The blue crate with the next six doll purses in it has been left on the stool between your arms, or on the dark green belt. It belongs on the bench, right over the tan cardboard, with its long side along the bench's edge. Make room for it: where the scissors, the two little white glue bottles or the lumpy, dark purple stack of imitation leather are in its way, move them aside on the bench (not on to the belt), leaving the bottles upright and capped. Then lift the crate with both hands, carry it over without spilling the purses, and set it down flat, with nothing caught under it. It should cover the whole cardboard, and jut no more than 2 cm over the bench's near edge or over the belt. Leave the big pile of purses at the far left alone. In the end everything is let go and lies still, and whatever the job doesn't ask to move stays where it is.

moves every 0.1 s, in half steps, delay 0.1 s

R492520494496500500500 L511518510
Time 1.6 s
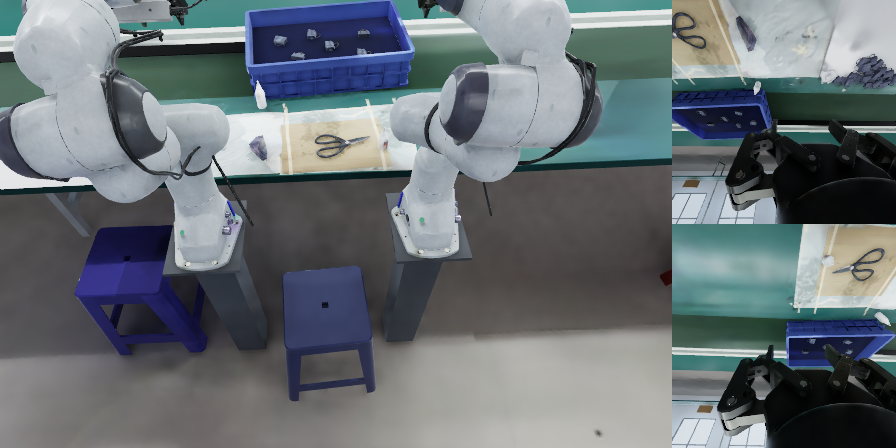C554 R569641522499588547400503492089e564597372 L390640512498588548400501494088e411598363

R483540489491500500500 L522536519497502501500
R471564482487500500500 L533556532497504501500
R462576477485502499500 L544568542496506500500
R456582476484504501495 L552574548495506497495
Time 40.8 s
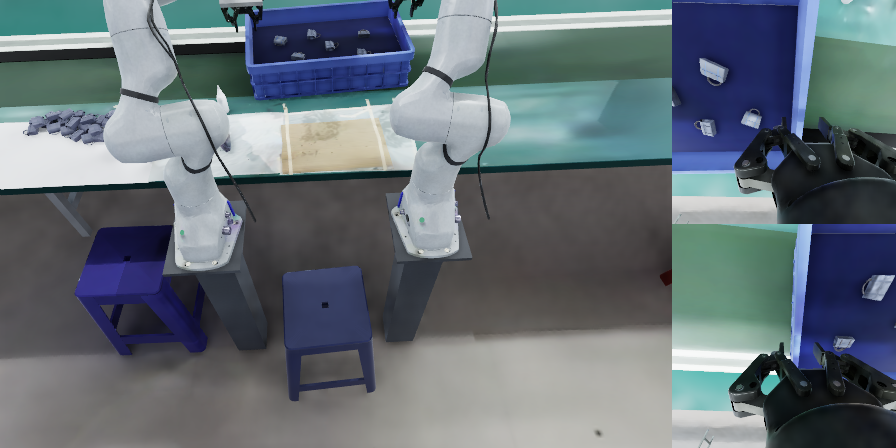C554 R561696628499598518401501488055e568606500 L420697610498599513401499487059e399601488

R504506502 L502498496
L502498496
L502498496
R499496497 L502498496
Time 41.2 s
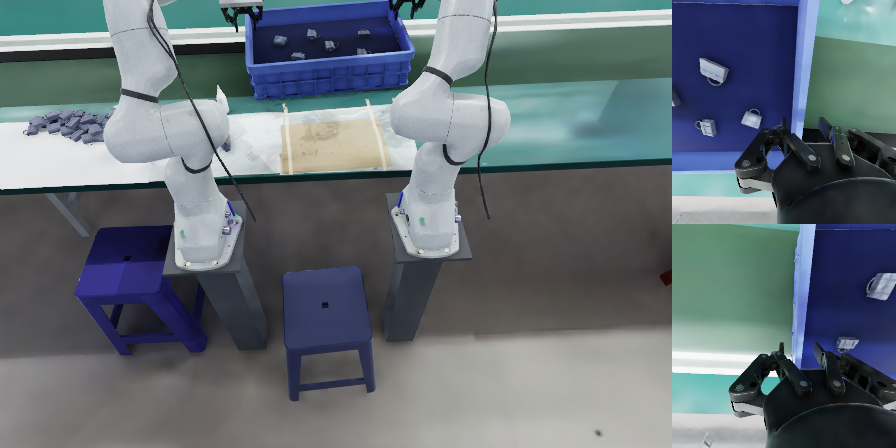C554 R561697629499599517401501488055e568607501 L420697610498599513401499487059e399601488

R499498497 L502498496
R500498496 L500498496
R500498496 L500498496
R500498496 L500498496
R500498496 L500498496
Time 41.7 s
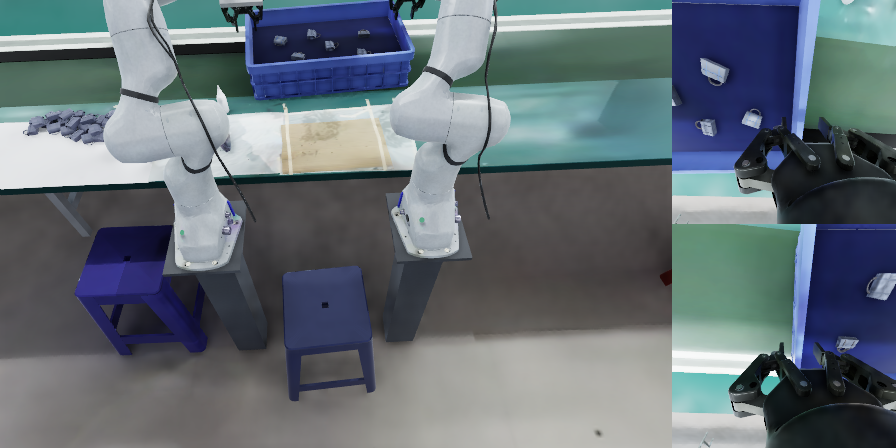C554 R561697629499599517401501488055e568607501 L420697610498599513401500487059e399601488

R500498496 L500500496
R500498496 L500500496
R500498496 L500502496
R500498496
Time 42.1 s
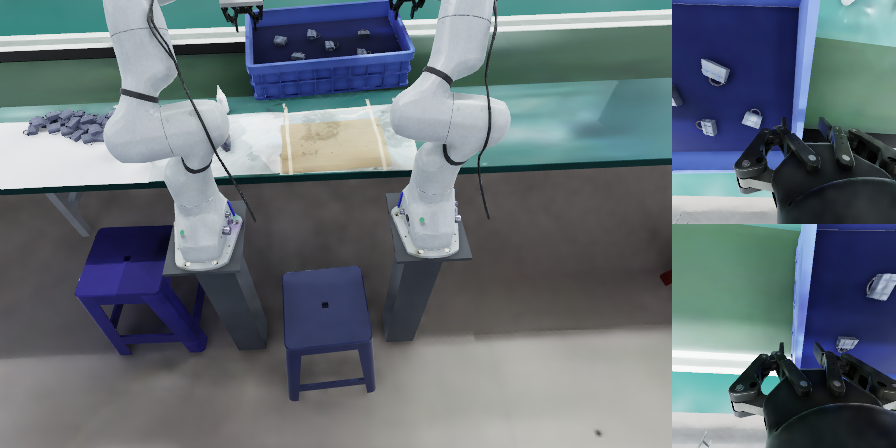C554 R561697629498598517401501487055e569607501 L420697610498599513401500487059e400601488

R500500496
R498500495
R498500495
R498500495
R500500496
R500500496
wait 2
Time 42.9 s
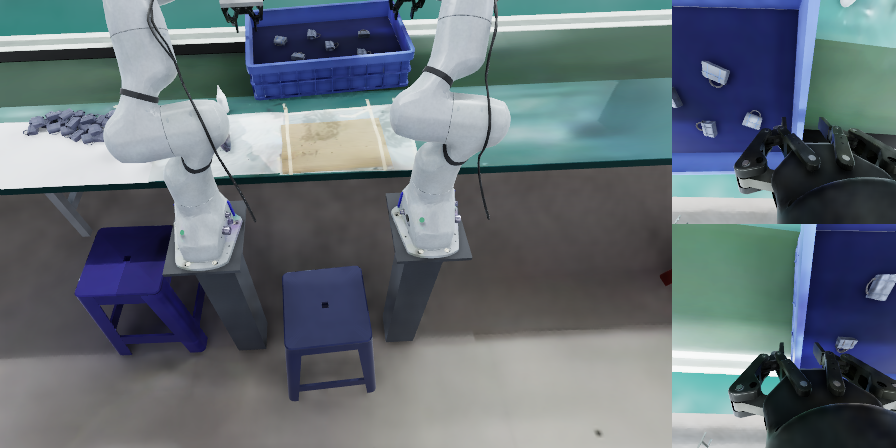C554 R561697629498599517401500487055e569607500 L420697609498599513401500487059e400600488

hold
hold
hold
hold
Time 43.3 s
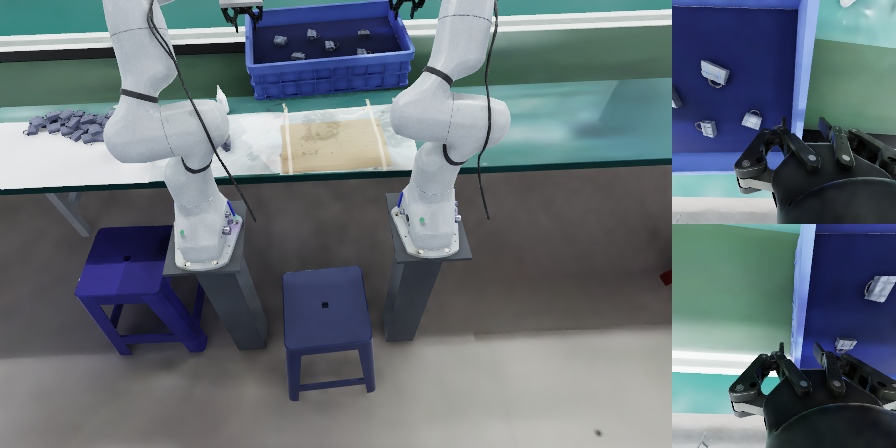C554 R561697628498599517401501487055e569607500 L420697609498599513401500487059e399600488

hold
R499520502 L499520502
R499536502 L499536502
R498538504 L497538501
R498542508 L498544504
R500544513 L498544508
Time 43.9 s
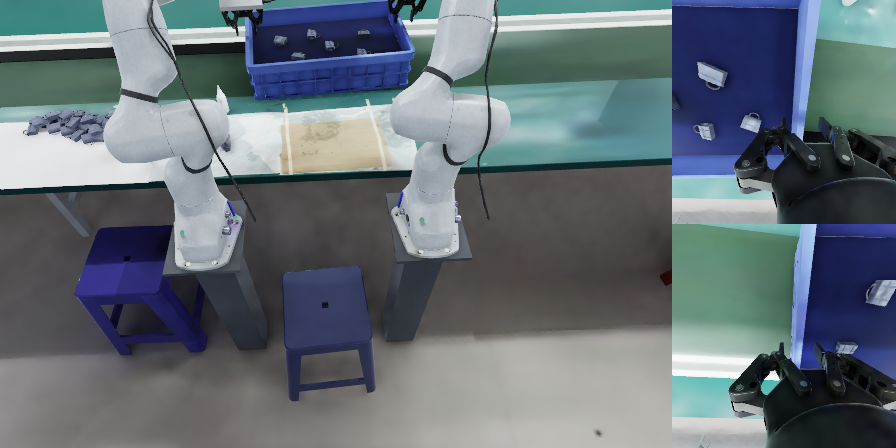C554 R561700627498599516401500487055e569607500 L420700609498599513401500487059e399601488

R499544515 L499544511
R501536516 L498536513
R500532518 L498534513
R502528519 L498530513
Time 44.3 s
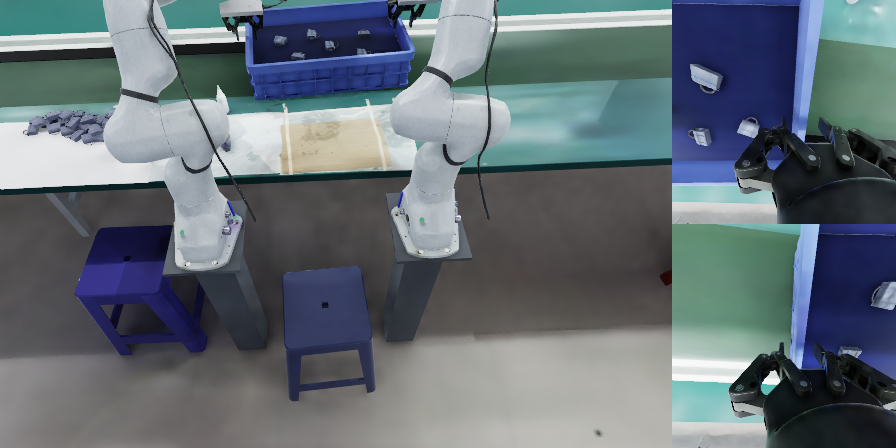C554 R561704626498599515401500487055e569608501 L420704608499599512401500487059e399602488

R502528519 L498530513
R502528519 L498530513
R502530519 L497530514
R500528518 L499528515
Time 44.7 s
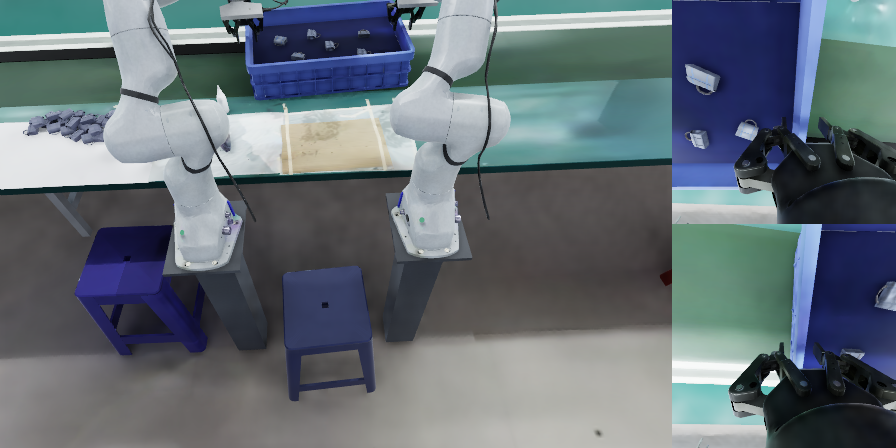C554 R561707626498599515401500487055e569609501 L420707608499599512401501487059e399602489

R500526518 L499526515
R502520519 L499522515
R502516519 L499518515
R502514519 L497516514
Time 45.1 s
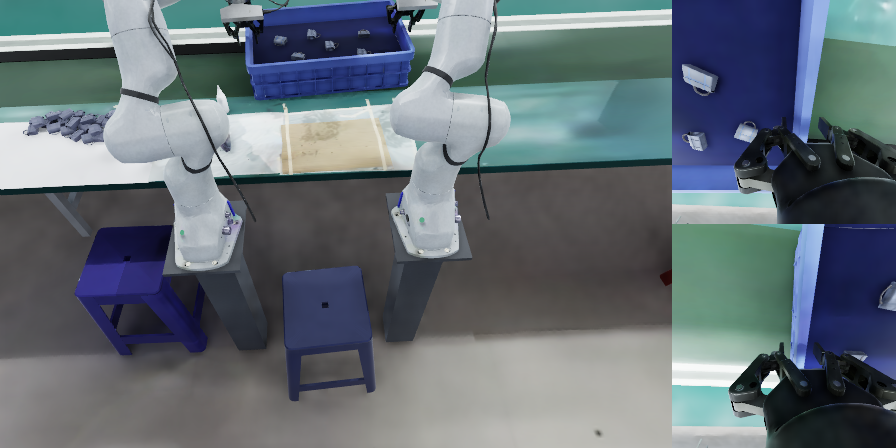C554 R560708626497599515401499487055e569609502 L420708608500599512401501487059e398603490

R502512519 L497514514
R502512519 L497514514
R501512516 L500510513
R500510513 L501504512
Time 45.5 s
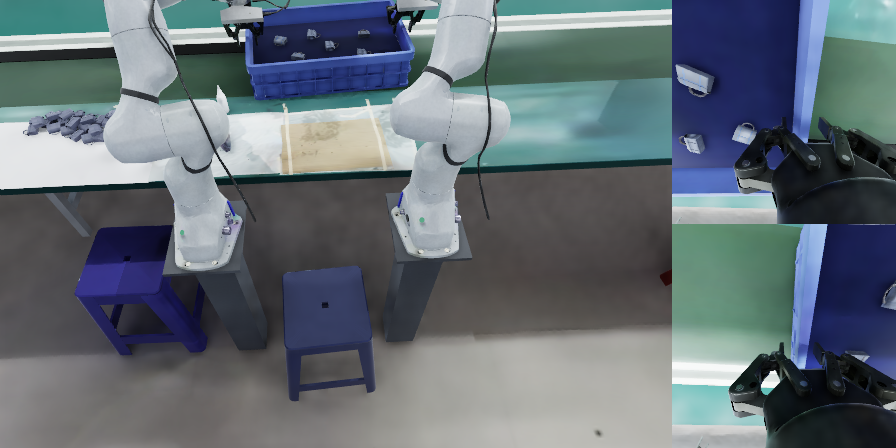C554 R561709627498599516401500487055e569610502 L419710608499599512401500488059e398604490

R499504511 L501500512
R497498510500502500460 L501496507502500501460
R498496508500502500460 L500496504500500500460
R497496505500500500460 L500498500500500500460
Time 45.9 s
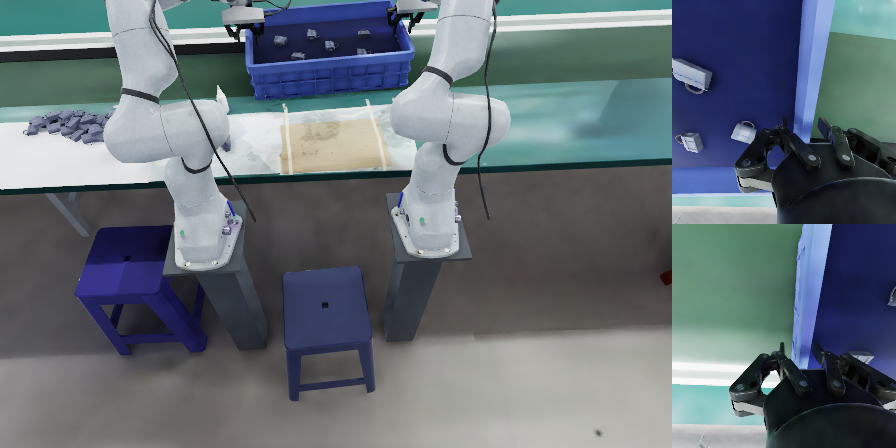C554 R561710628498598517401500487045e569611503 L420710610498599513401500487049e399605491

R500498500498500499464 L499500497500500500460
R504500497498500499481 L500500496500500500474
R505500498497500501482 L500502496500500500482
R505500498497500501482 L500502496500500500482
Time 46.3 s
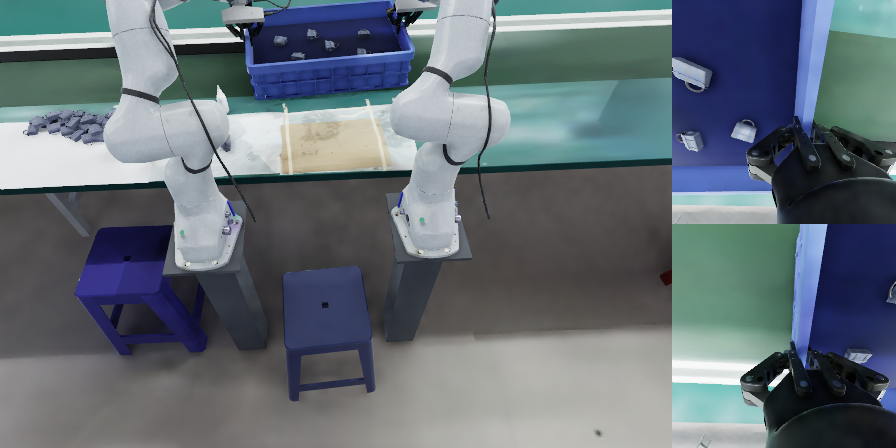C554 R560710629498598518401500487019e569611503 L420710610498599514401500487018e399605491

R505500498497500501482 L500502496500500500482
R505500498 L500502496
R505500498 L500502496
R505500498 L500502496
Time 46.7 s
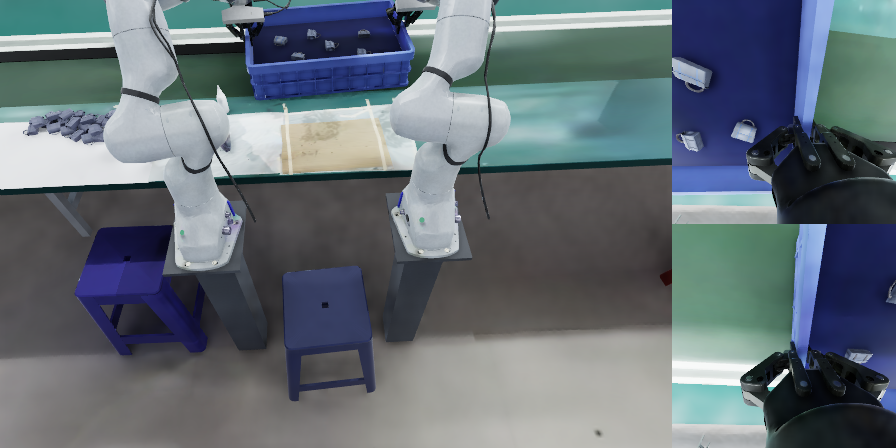C554 R560710629498599517401500487019e569612503 L420710610498599514401500487018e399605491

R505500498 L500502496
R505500498 L500502496
R505500498 L500502496
R505500498 L500502496
R505500498 L500502496
R505500498 L500502496
R505500498 L500502496
R505500498 L500502496
R505500498 L500502496
R503472499 L499474497
R502444501 L501446498
R502398492 L500400491
R501354485 L501356485
R499360488 L496362485
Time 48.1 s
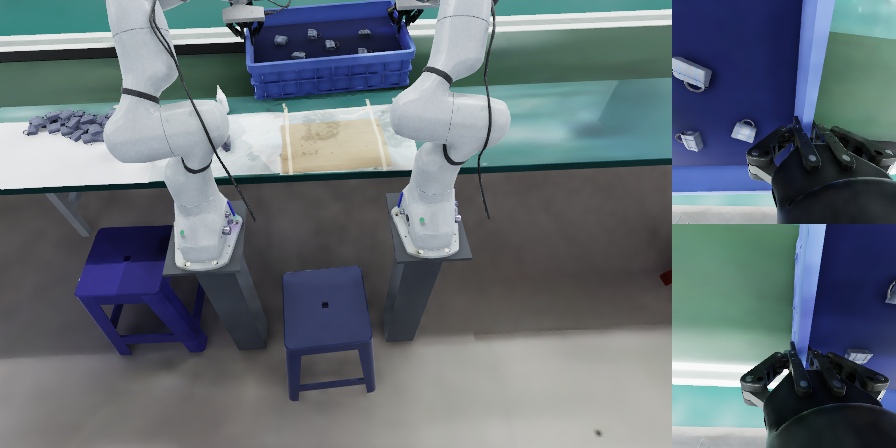C554 R561708628499599514401501487019e569611503 L420708610498599513401500487018e399604491

R496376458 L494376457
R495406429505500503490 L494404430
R492436429 L492434429
R492454407 L492454412499504497490
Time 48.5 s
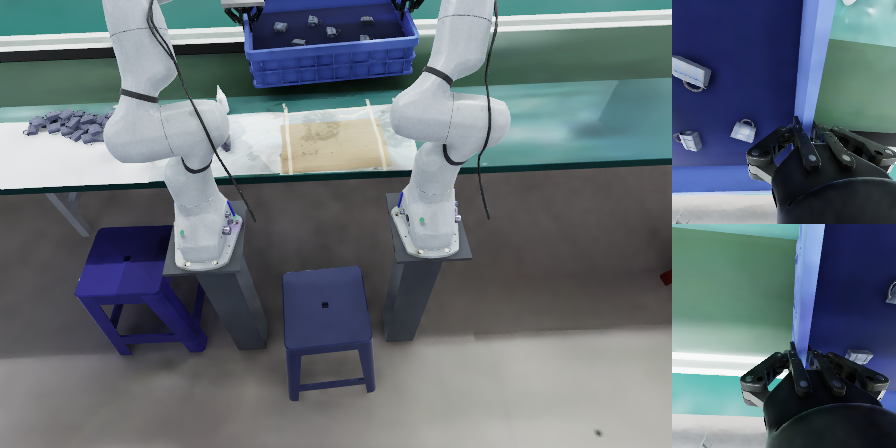C554 R562696626500599515401502488019e568605499 L421696608497599514401499487018e400599486

R492462398505500503490 L492462403
R493462386507502503490 L492464394
R495462378507502503490 L494462384
R496458371507502503490 L496458380
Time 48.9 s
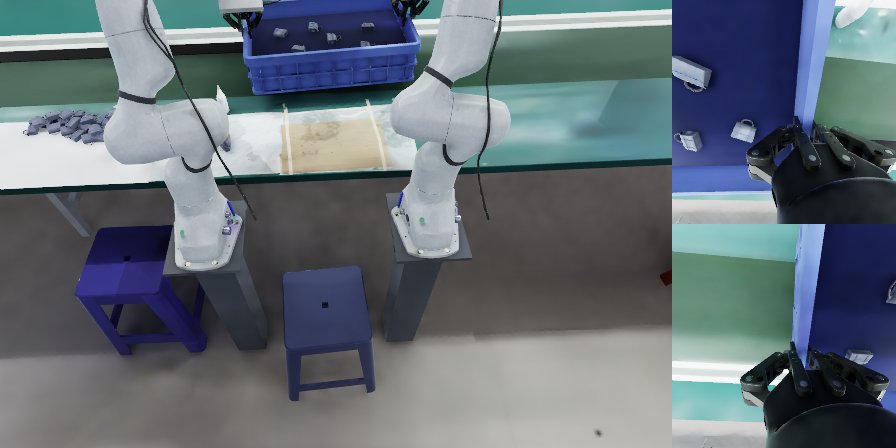C554 R563697615500599514401502488019e569597492 L422697599498599512401500488018e399593480

R497458369507502503490 L494456379503504499490
R495458369507502503490 L496458380
R496460371509502504490 L495458382504504500490
R496462371509502504490 L494460384504504500490
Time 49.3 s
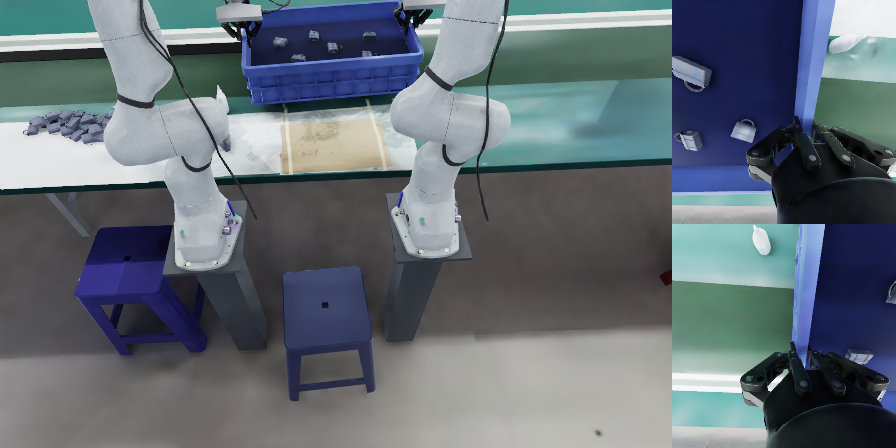C554 R564697600500599513401502490019e569587482 L422698585499599511401500489018e400585471

R495462373510502503490 L496462385504504500490
R496462376510502503490 L496464385506504501490
R496462376510502503490 L495466386506504501490
R495462378512502503490 L495466386506504501490
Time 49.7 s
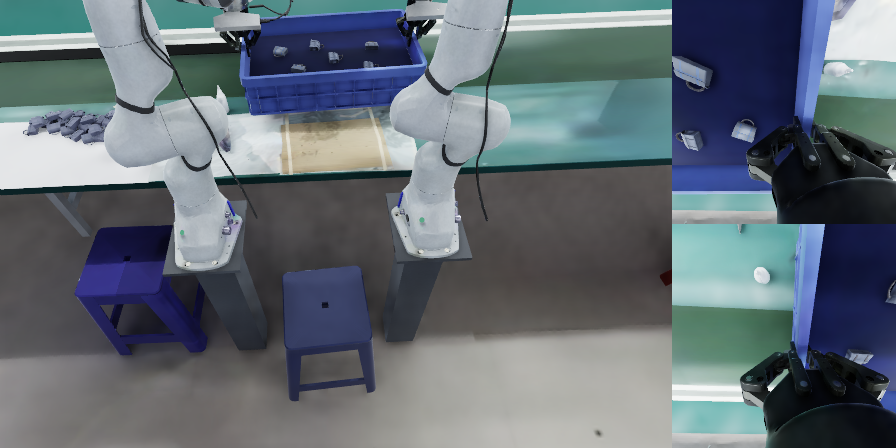C554 R565698585500599512400501491019e567580471 L423698571499599511401501490018e404579461

R495464378512502503490 L494468388508504502490
R494464379513502502490 L494468388508504502490
R494464379512502499490 L495470391507504503490
R494464379512502499490 L495472391509504504490
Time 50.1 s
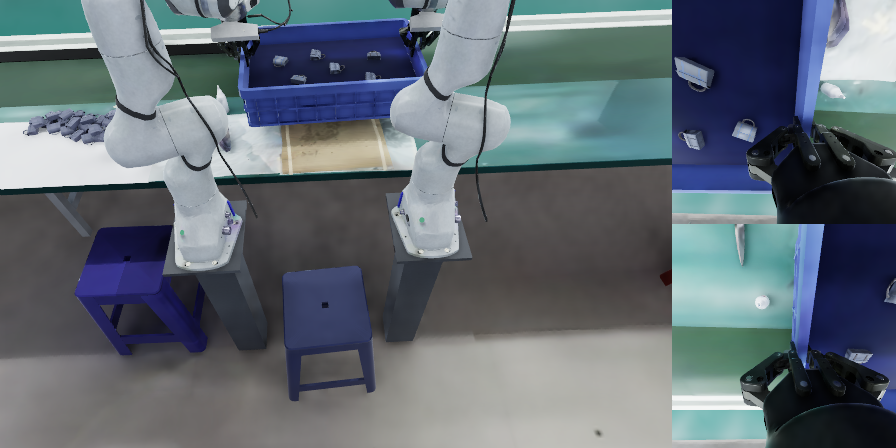C554 R566699570499599512400500492019e564575460 L424698558501599510400502491018e409574450

R493466381512502499490 L494472393509504504490
R495466382513502500490 L496472394509504504490
R497466383513502500490 L498472394509504504490
R499466384513502500490 L501472398511504505490e549494362
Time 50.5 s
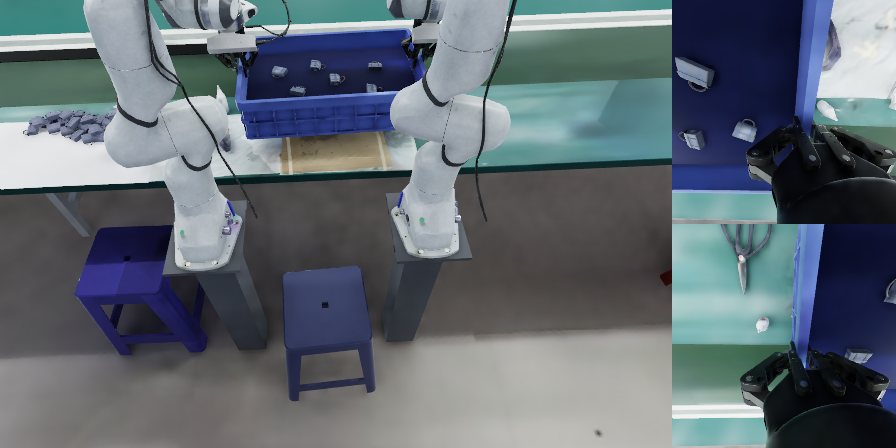C554 R566700553498599511400499493019e560571447 L424699542501600509400502492018e415571437

R500466385514502498490 L501474398511504505490e543498361
R500468386514502498490 L501476398512504503490
R497468392514500498490 L501476402511504501490
R494468417516500499490 L496474427511504501490
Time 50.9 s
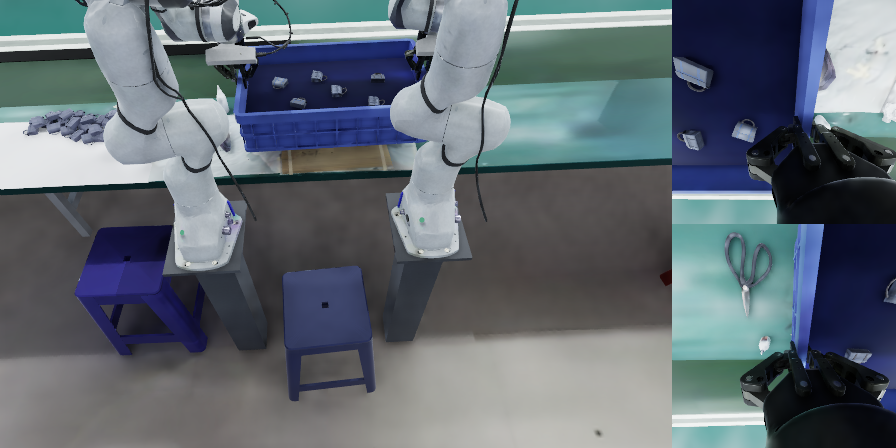C554 R567701540499599510400499494019e557570437 L425700530500600509400501493018e418570427

R491476431516500499490 L494482439513504502490
R489484444516500499490 L493488450513502502490
R490490451516500499490 L494494457511502501490
R491492458514500498490 L496496462511502501490
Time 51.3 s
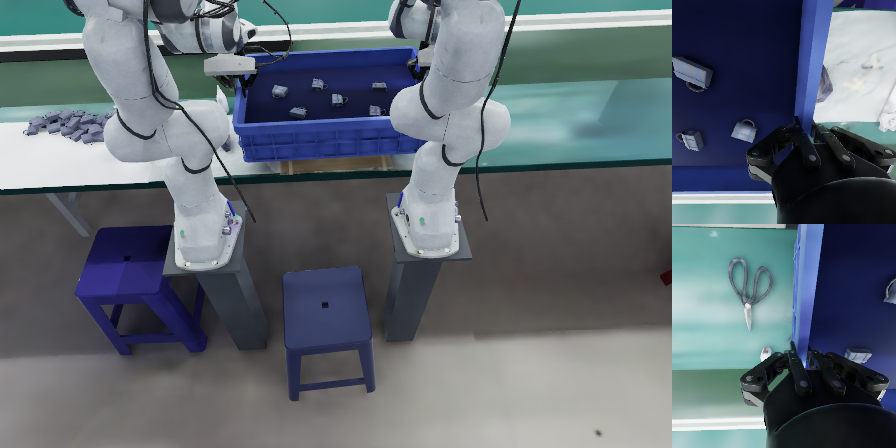C554 R568702530499599511400499495019e554570428 L426702522500600509400500494018e420571419

R491486469514500498490e493510428 L495488473511502501490
R491484478516498499490e496508436 L496486480511502501490
R492484485516498499490 L495486487511502501490
R491484487514498498490 L497488488511502501490
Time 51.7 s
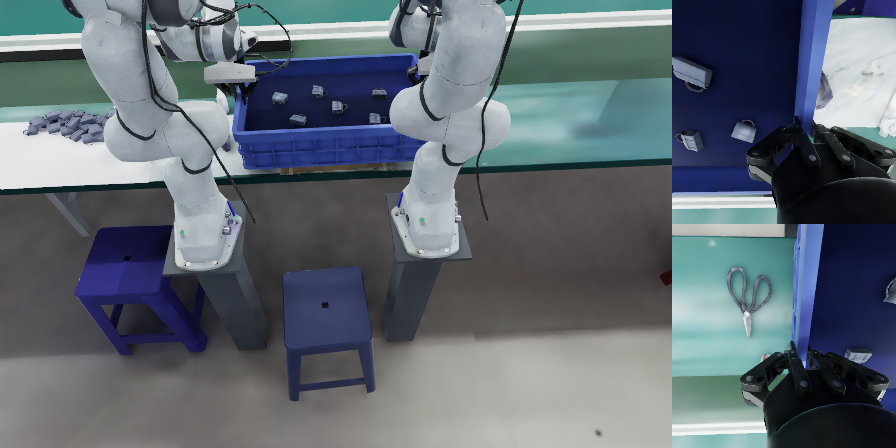C554 R568705525499599511400499496019e555570426 L426704518499600509400500495018e420571417

R494486486514498498490 L498490486509502500490
R494488486514498498490 L498492486509502500490
R494490486514498498490 L499494488509502500490
R494486490514498498490 L500492491509502500490
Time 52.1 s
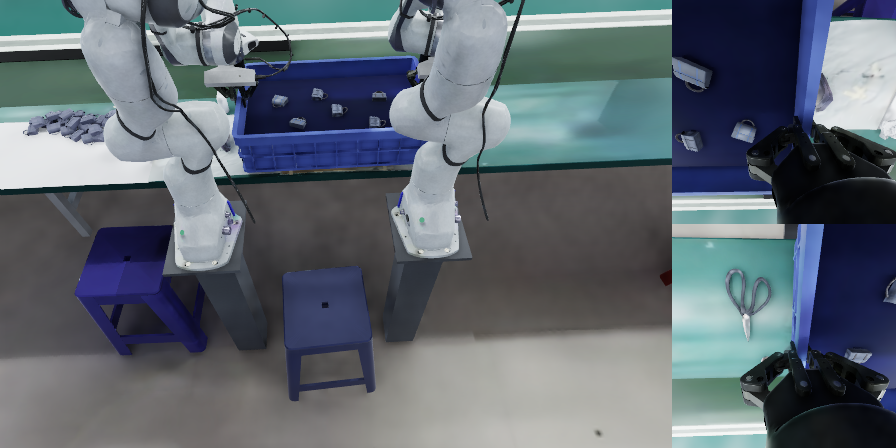C554 R568706524499599511400499496019e555570426 L425706516499600510400500495018e420571417

R494482495514498498490 L498488495509502500490
R493480497513498500490 L498484499509502500490
R494478499513498500490 L500482500509502500490
R494478499513498500490 L500482500509502500490
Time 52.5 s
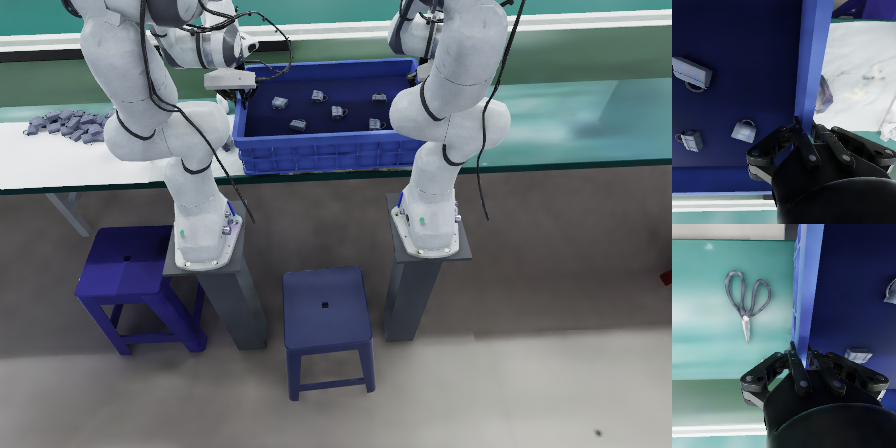C554 R568707523499599511400500496019e555570426 L425707515499600510400500495018e420571417

R494478499512498499490 L500482500509502500490
R493478497512498499490 L498482499509502500490
R493476497510498498490 L498482499506502501490
R494476499507498499490 L498482499506500501490
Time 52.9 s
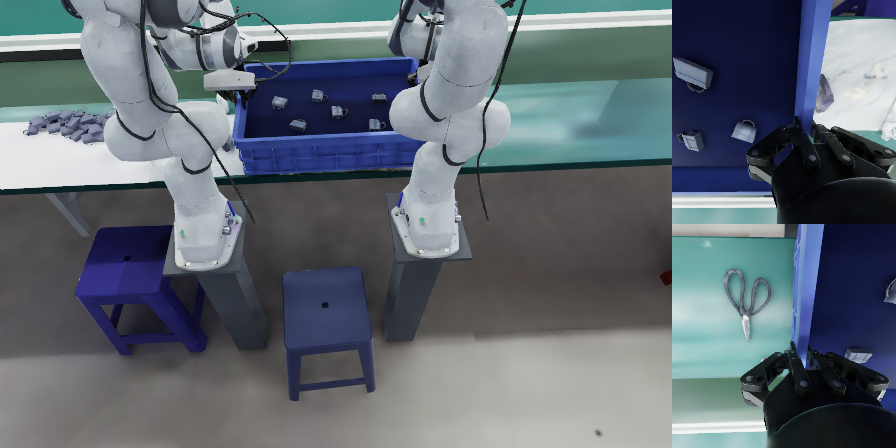C554 R567707523499599514400499496019e555570424 L425707515500599512400501495018e421571416

R495480502505498498490 L502486501
R498484504 L502490501
R498488504 L504494502
R499494502 L504496502
